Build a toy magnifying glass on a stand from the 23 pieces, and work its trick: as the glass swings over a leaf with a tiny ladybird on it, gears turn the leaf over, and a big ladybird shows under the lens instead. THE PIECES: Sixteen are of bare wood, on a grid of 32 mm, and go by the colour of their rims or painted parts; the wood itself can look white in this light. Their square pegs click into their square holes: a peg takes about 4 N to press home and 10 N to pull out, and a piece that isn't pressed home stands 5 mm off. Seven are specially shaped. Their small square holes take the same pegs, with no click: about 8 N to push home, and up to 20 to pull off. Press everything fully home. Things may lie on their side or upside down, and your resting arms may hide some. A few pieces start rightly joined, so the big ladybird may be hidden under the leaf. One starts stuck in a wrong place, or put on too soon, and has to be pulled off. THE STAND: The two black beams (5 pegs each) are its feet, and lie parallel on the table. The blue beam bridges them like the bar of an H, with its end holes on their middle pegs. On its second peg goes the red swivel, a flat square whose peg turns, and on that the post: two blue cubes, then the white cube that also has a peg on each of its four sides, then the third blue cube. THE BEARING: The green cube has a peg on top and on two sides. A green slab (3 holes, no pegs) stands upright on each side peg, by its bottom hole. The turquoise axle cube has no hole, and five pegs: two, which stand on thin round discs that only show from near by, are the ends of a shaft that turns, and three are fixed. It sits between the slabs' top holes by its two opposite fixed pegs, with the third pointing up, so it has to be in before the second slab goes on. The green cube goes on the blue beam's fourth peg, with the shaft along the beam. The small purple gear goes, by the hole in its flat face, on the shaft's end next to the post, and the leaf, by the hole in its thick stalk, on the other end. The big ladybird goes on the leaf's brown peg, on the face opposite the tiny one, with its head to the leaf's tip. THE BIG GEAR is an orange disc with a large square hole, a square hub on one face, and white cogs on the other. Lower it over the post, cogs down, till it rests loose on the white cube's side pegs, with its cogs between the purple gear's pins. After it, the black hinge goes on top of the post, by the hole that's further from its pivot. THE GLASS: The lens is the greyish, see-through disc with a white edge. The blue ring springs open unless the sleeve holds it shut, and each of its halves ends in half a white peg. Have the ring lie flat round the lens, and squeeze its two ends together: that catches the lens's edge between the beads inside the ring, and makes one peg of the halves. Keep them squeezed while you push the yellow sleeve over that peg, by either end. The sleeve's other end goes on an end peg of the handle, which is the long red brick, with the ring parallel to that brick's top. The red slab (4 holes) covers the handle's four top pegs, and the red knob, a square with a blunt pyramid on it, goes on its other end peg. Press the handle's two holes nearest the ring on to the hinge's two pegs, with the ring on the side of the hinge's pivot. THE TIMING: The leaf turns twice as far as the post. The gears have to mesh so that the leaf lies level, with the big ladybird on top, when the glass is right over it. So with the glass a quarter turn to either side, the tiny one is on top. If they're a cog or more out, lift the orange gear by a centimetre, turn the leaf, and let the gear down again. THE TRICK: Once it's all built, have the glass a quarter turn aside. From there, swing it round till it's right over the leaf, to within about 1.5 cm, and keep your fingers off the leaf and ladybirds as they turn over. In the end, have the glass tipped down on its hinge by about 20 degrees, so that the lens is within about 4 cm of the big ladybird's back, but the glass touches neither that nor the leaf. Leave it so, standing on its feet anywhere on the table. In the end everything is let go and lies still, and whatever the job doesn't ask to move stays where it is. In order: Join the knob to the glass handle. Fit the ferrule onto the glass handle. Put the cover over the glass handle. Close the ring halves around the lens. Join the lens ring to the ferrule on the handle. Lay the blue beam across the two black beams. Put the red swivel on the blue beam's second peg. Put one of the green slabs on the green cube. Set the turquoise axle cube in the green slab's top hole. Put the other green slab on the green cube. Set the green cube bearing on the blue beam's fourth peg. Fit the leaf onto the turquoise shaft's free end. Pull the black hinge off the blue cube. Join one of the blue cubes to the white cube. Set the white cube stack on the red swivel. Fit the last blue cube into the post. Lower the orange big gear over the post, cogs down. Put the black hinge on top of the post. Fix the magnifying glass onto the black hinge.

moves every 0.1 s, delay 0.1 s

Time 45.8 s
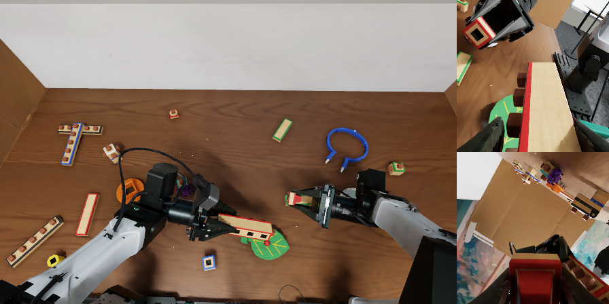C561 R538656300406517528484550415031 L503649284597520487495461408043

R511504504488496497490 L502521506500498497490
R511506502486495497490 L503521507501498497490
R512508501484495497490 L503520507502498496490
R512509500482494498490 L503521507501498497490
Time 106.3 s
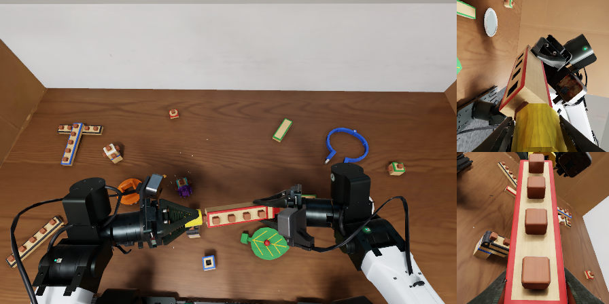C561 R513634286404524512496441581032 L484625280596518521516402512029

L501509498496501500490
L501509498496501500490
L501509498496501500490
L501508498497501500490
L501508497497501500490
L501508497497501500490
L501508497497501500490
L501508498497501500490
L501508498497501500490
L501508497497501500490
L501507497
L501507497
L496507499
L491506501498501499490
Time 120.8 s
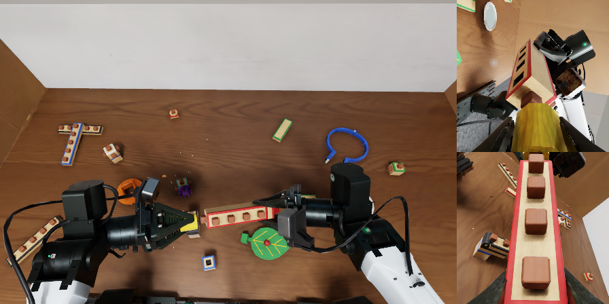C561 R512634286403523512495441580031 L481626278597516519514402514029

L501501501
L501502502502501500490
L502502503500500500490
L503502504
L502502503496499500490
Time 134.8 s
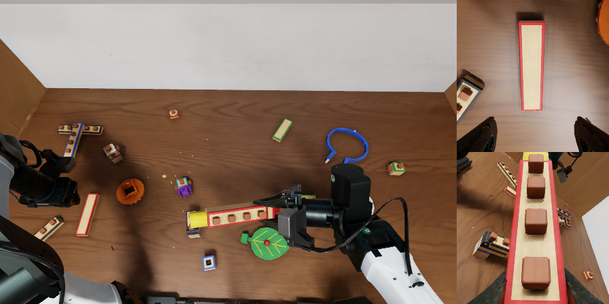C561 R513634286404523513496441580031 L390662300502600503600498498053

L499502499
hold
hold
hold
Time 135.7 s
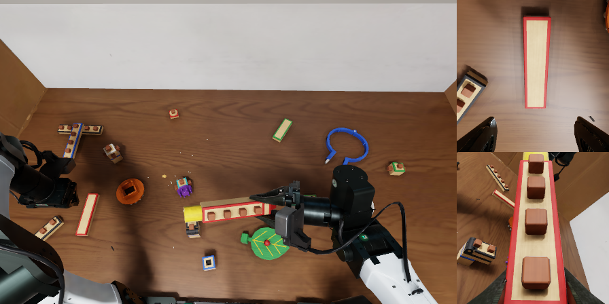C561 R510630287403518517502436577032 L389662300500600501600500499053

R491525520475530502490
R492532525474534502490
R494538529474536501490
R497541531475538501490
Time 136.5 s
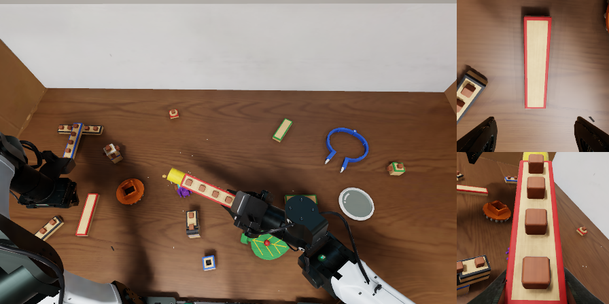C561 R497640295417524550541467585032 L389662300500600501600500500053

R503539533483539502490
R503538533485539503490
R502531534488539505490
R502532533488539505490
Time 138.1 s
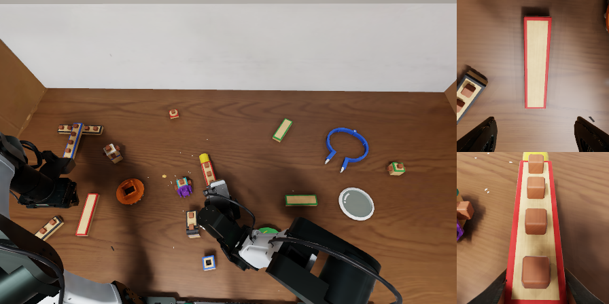C561 R487684314473553580596504529031 L389662300500600501600500500053

R511499504503505497490
R511499504503505497490
R511499504503505497490
R511499504503505497490
R511499504503505497490
R510500503503504497490
R508501502502503498490
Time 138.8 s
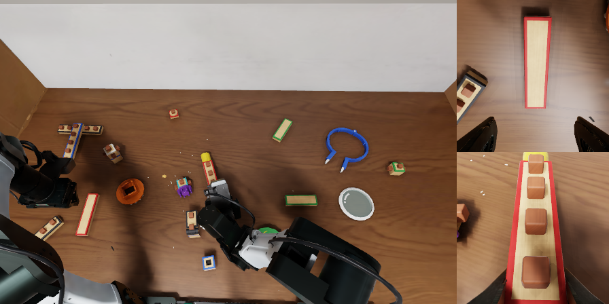C561 R488684314476552582596503527031 L389662300500600501600500500053

R506502501
R505503500
R505503499
R505504499
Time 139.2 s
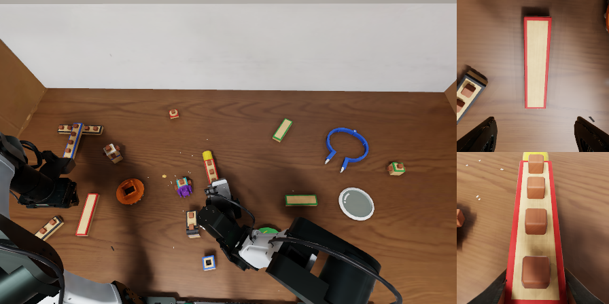C561 R488683315477551583597502525031 L389662300500600501600500500053

R504504499
R504504499
R504504499
R504504499
R504504499
R504504499
R504503499
R504503499
R503503499
R503505499
R503508499
R503511499500500499490
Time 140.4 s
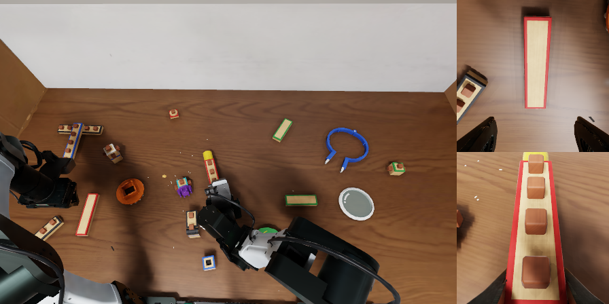C561 R488684315477551583597502525031 L389662300500600501600500500053

R503512499
R505510498
R505506498
R504503498
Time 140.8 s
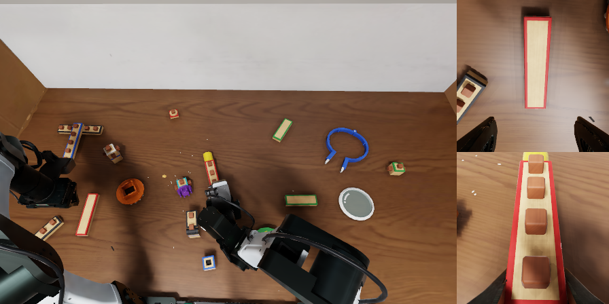C561 R488686315477550583597502525031 L389662300500600501600500500053

R503503499
R503503499
R503503499
R503503498
R503502498
R503502498
R503502499
R503502499
R502502499
R502502499
R502502499
R502502499
R502502499
R502502499
R501501499
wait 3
R501500500500500500526
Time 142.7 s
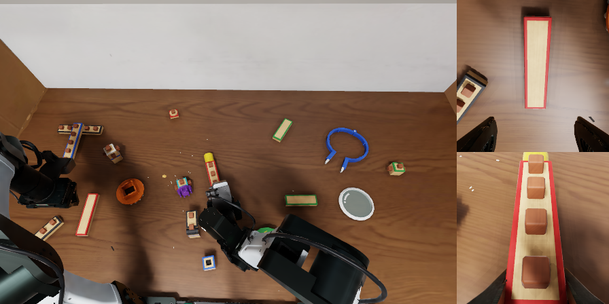C561 R489687315478551583597502525031 L389662300500600501600500500053

R501500500500500500526
R500500499500500500521
hold
hold
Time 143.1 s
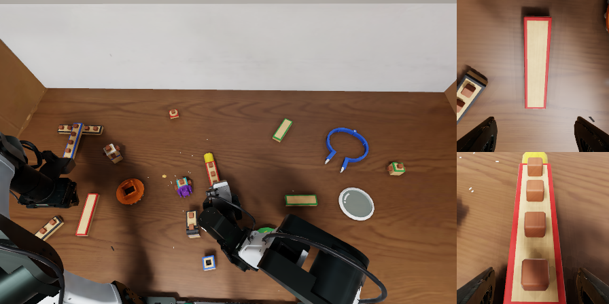C561 R489687315478551583597501525056 L389662300500600501600500500053

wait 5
R501492493500500501500 L502509498499500499500
R503482487501500502500 L504518495
R505473476501501503500 L505529494498500498509
R505466469502501504500 L504533494498500498509
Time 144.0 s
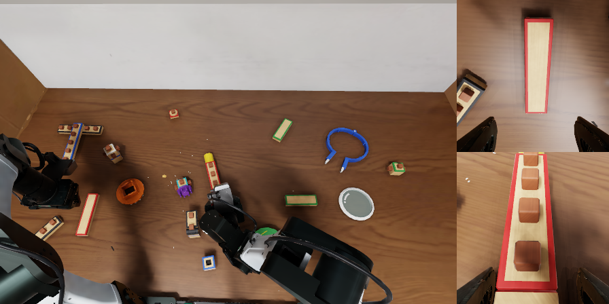C561 R491687312479552583597499525056 L389666300500600501600500500055

R509462475501503506500 L503531496498500498506
R514461482499505507500 L504529496
R523452503496510509493 L503523497
R528445518493513512493 L503518497
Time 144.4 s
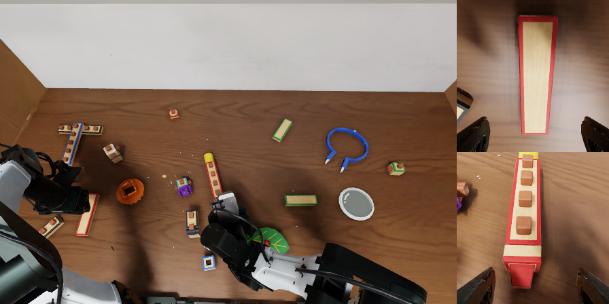C561 R496678303481555581597497525054 L390676299501600500600499500063

R533442529491515514492 L502510497
R530440533490515517495 L502505497
R531444531488514517500 L501503498
R532449531487514516500 L502502498
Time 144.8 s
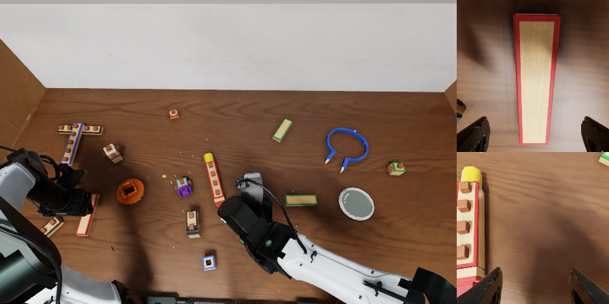C561 R513665309494566575600501506046 L390679299501600500600499500063

R534456532486514515500 L502502498
R535462532486514515500 L502502498
R538466533485514515500 L501502498
R539471534485514514500 L501502498
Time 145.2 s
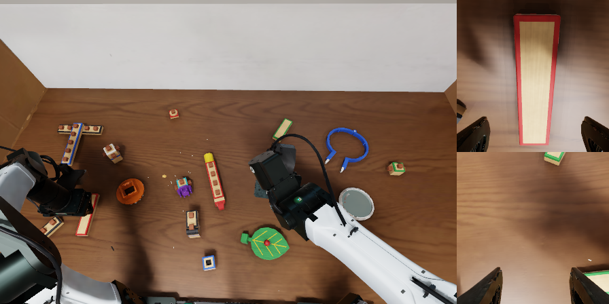C561 R530655318504579561599508485046 L390679299501600500600499500063

R540479535484514513500 L501502498
R541483535485514513500 L501502498
R542489536485514512500 L501502499
R544493536485514511500
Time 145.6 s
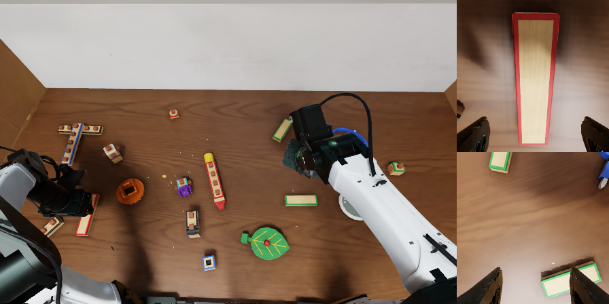C561 R547651326507590544593510464046 L390679299502600499600498500063

R544499536486513511500 L501501499
R546503536486513510500 L501502499
R544507535487513509500
R542511535489513509500
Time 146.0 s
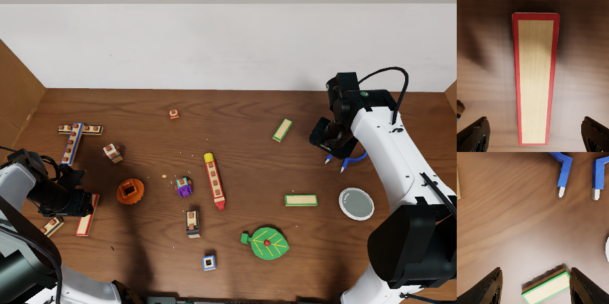C561 R567653336506598518582505443046 L390679299501600499600499500063

R535512531491511508500 L501501499
R530513527493510507500 L501501499
R519512520495507505500 L498499501501500501500
R510512515497505504500 L496496504
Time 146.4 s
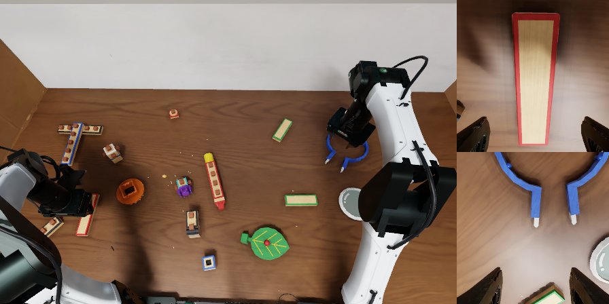C561 R581660344502600503573500432046 L390679299501600499600499500063

R503506509499503504500 L497496504
R500500507501502503500 L498496504
R500496505502502503500 L497496503
R500495504503502502500 L497496503
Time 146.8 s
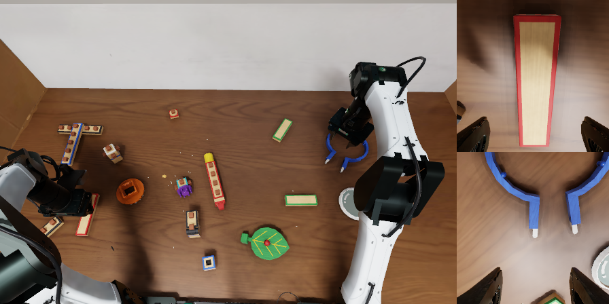C561 R582663346501600499572499431046 L390679299501600500600499500063

R500496503502502503500 L497496503
R500497501501502503500 L497496503
R500497502501502503500 L497496504
R500497502501502502500 L497496504
R501497502502502502500 L497495504
R501496503502502502500 L497495504
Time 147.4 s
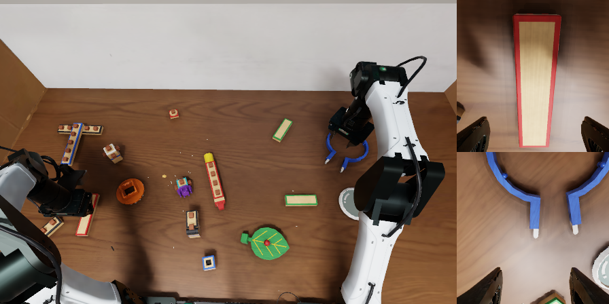C561 R583663346501600499572499431046 L390679299501600499600499500063

R500497501501502503500 L497495504
R500497501501502503500 L497495504
R500497501501502502500 L497495504
R500497502501502502500 L497495504
R500497501501502502500 L497495504
R500497502501502503500 L497495503
R500497502501502503500 L498497502
R500496502502502502500 L499498501
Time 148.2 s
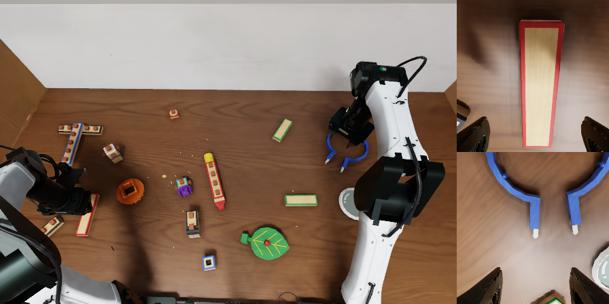C561 R583663346501600499572499431046 L389678300501600501600499500063

R500497503502502502500
R500497501501502502500
R500497501501502503500
R499497501501502503500 L501508500501500500495
R499497502501502503500 L502515500500500500495
R500497501501502502500 L504517498
R500497502501502502500 L507521493498500498500
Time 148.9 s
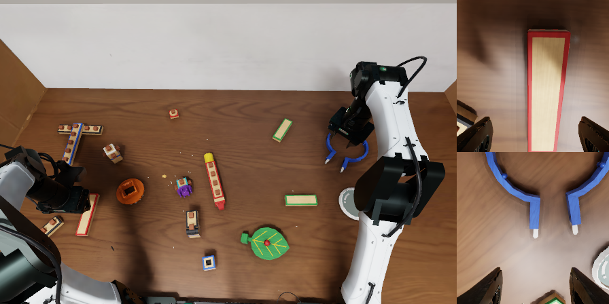C561 R583663346501600499572499431046 L388679302499600503600501500059

R500497502501502502500 L508521492498500498500
R500497502501502502500 L508520492498500498500
R500496503502502503500 L508518492497500498500
R500497503502502503500 L508517492497500498500
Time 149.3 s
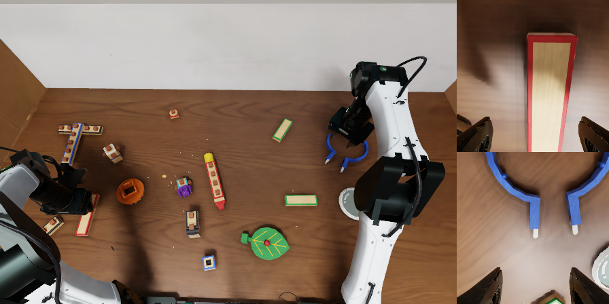C561 R583663346501600499572499431046 L388682301499600503600501500059

R499497503502502503500 L508517493498500498500
R500497501501502502500 L508518493498500498500
R500497501501502502500 L508518492498500498500
R500497501501502502500 L508515492497500498500
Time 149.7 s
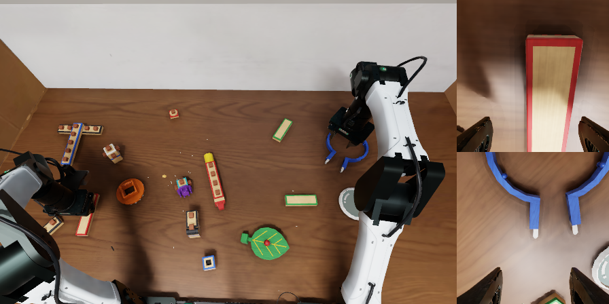C561 R583663346501600499572499431046 L388685302499600503600501500059

R500497501501502502500 L508512492497500498500
R499497502501502503500 L508509493498500498500
R500497501501502502500 L508509493
R500496503502502502500 L508509493498500498460
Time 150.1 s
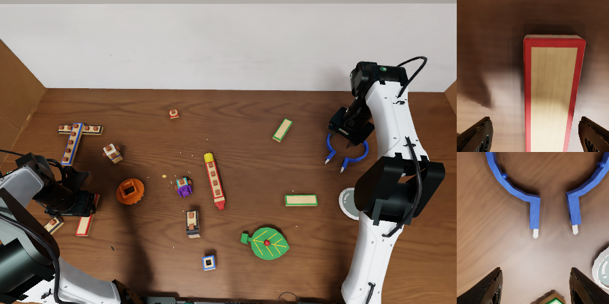C561 R583663346501600499572499431046 L388686301499600503600501500059

R501497502 L508509493498500498460
R500497501 L507508493498500498462
R500497501 L508509493498500498469
R500497501 L508508493498500498469
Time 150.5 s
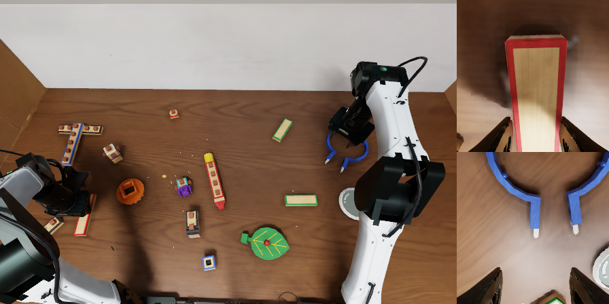C561 R583663346500600499572499431046 L388686301499600502600501500032

R500497501 L508508493498500498469
R500497501 L508508493
R501497501 L508508493
R500497501 L508508493
R500497501 L508508493
R500497501 L507508493
R501497501 L507508493
R500497501 L507508493498500498490
R500497501 L507508493498500498490
R500497501 L507508493498500498490
R500497501 L507508493498500498490
R500497501 L507508493498500498490
R500497501 L507508493498500498490
R500497501 L507508493498500498490
R500497501 L503491497500500500490
R500497501 L499474502502500501490
R500497501 L504461505
R500497501 L507449511504499504490
R501497501 L519441521507498506490
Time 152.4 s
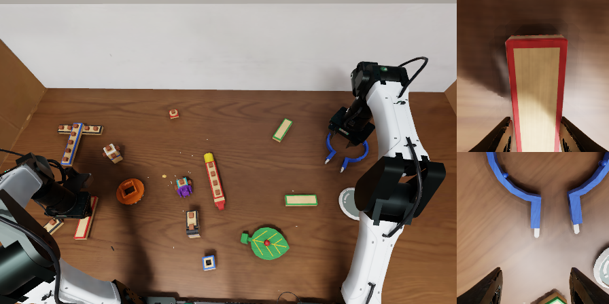C561 R583663346499600499572500430046 L391683299502600498600498499032

R501497501 L531441524507496505490
R500497501 L541445524507494504490
R500497501 L544449523507492503490
R500497501 L548452523507490503490
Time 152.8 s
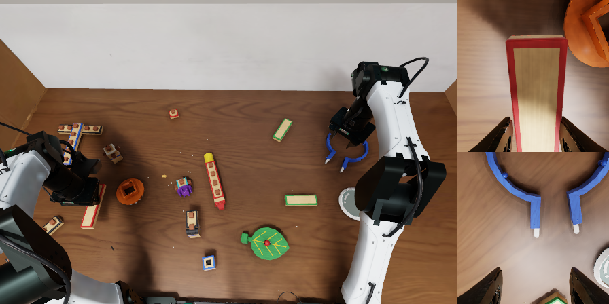C561 R583663346499600500571500430046 L404669304501600499600499497032

R500497501 L550455523507489503490
R500497501 L552462524506489502490
R500497501 L554467523504488501490
R500497501 L555472523504487501490
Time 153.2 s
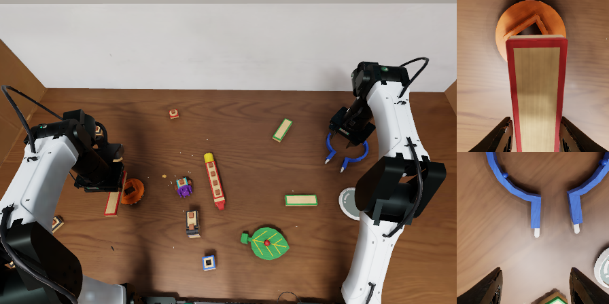C561 R583663346499600500571500430046 L423659309500600499600500500032

R500497501 L557477524504487501490
R500497501 L558487523503487500490
R500497501 L559492523502487500490
R500497501 L559498523503487500490
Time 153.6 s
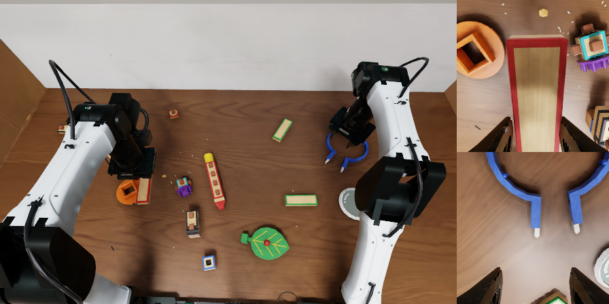C561 R583663346499600500571501430046 L442653314500600501600500505032

R500497501 L560501524503487499490
R500497501 L558507522503487499490
R500497501 L558510524503487499490
R500497501 L557515523503488499490
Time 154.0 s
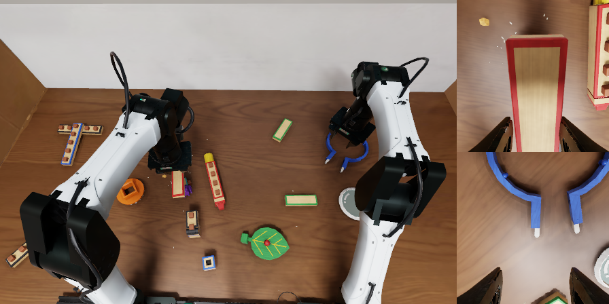C561 R583663346499600500571501430046 L465657320500600500599500512032

R500497501 L555518523504489499490
R500497501 L543520520504490499490
R501497501 L532520517503491499490
R501497501 L517517512503493499490
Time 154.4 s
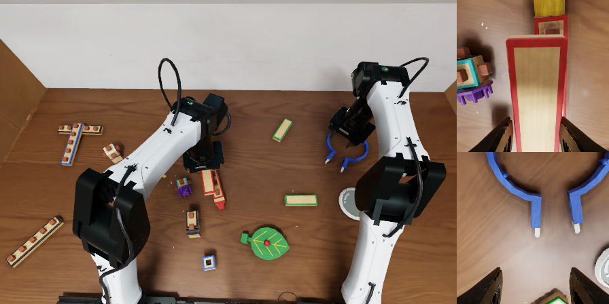C561 R583663346499600500571501430046 L483666324499600500598501518032

R501497501 L508514509503495499490
R501497501 L503507505502497499490
R500497501 L499506500
R500497501 L499504499
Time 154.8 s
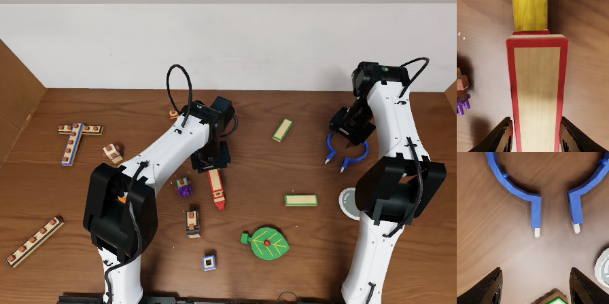C561 R583663346499600500571501430046 L486670327501600503598499521032

R500497501 L499504499
R500497501 L499504499
R500497501 L499504499
R500497501 L499504500
R500497501 L499504500
R500497501 L499503499
R501497501 L499503499
R500497501 L499503500
R500497501 L500502500
R500497501 L500502500
R500497501 L500502500
R500497501 L500502500
R500497501 L500502500
R501497501 L500502500
R500497501
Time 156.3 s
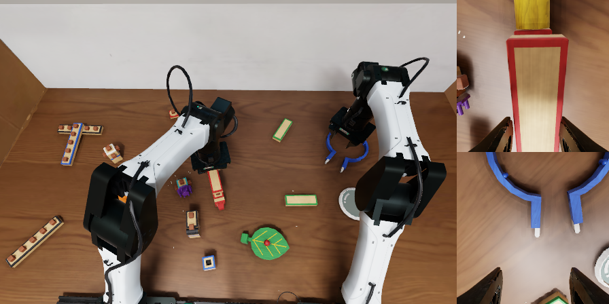C561 R583663346499600500571501430046 L486670327501600502597499522032

R500497501
R500497501
R500497501
R500497501 L498494501501498498490
R500497501 L497487503503496495490
R501497501 L497489502503496495490
R500498501 L498490501503497496490
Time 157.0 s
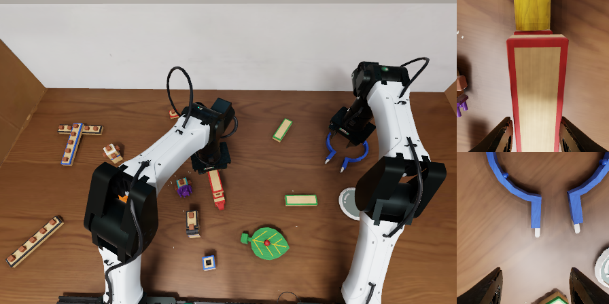C561 R583663346499600500571501430046 L486671327501600502597499523032

L499492500502498498490
L500493501502499499490
L501495501
L501498500501501500490
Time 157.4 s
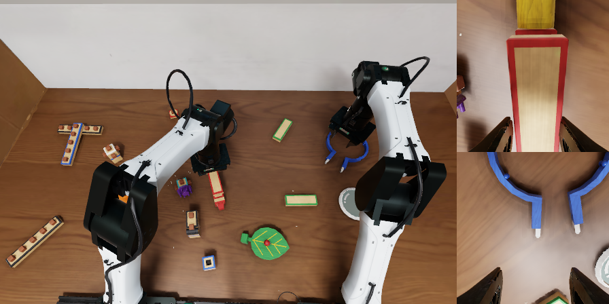C561 R583663347499600500571501430046 L486673327501600502597498525032

L501500499
L500501499
L500502499
L500502499
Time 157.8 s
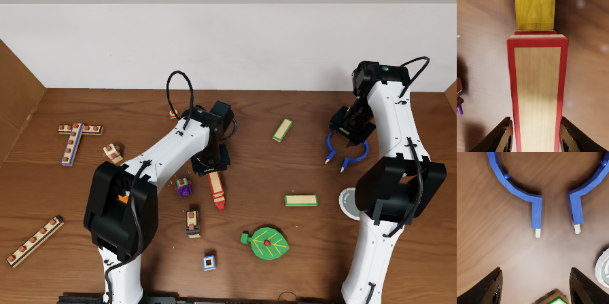C561 R583663347499600500571501430046 L486674327501600502597498525032

L500501500
hold
hold
hold
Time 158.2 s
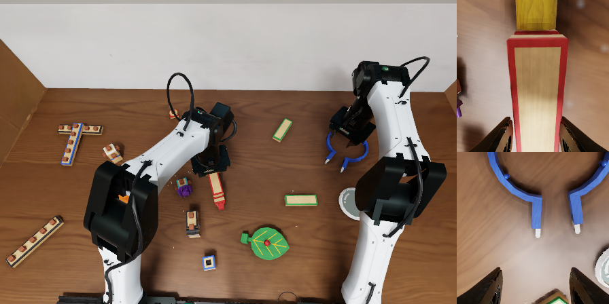C561 R583663347499600500571501430046 L486675327501600502597498525032

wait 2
L501499500
L501500500500501501490
hold
L500501500
L500501501
L499502501
L500503501
L500504501
L499504501
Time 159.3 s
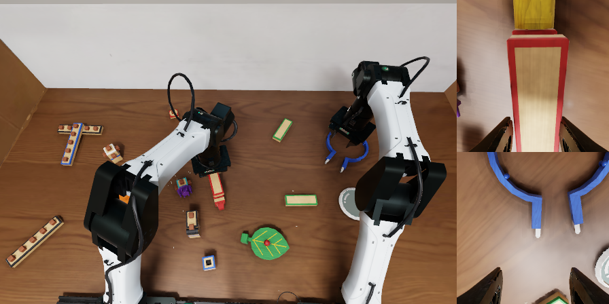C561 R583663347499600500571501430046 L486675327501600502597498525032

L499503500
L499503500
L499503500
L499503500
L499503500
L499503500
L499502500
hold
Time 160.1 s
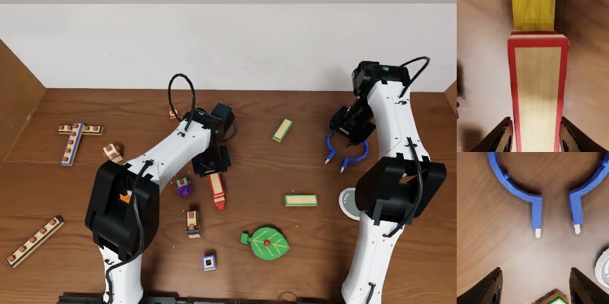C561 R583663347499600500571501430046 L486676327501600502597498525032

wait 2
L499486505503501498490
L499470510506501496490
L500467511506501495490
L502464512507501494490
L502466512508500494490
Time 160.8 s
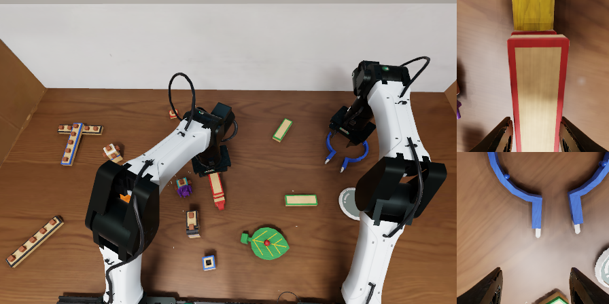C561 R583663347499600500571501430046 L486675327501600502597499524032

L502469510507500494490
L501478506505500496490
L501484503503500497490
L500489500502500498490
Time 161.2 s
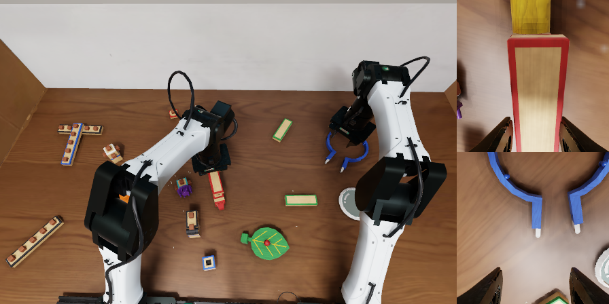C561 R583663347499600500571501430045 L486674327501600503597498523031

L500493499501499499490
L499496498500499500490
L498498497
L497499497499499500490
L498499498
L500499500
L500500500
